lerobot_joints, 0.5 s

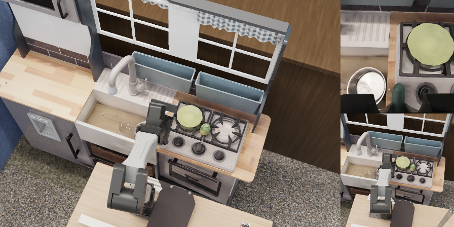R joints 8 65 33 -23 4 5, 252 28 36, 58 1 -81, 3 -100 1, 19. Camera -400 -255 1456, 46 18 -87, 35 -94 0
{"j1.pos": 8.4, "j2.pos": 64.6, "j3.pos": 32.9, "j4.pos": -22.7, "j5.pos": 4.4, "j6.pos": 5.0, "grip.pos": 26}

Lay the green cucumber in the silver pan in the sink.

{"j1.pos": 21.8, "j2.pos": 72.5, "j3.pos": 38.0, "j4.pos": -20.1, "j5.pos": 11.2, "j6.pos": 14.0, "grip.pos": 16}
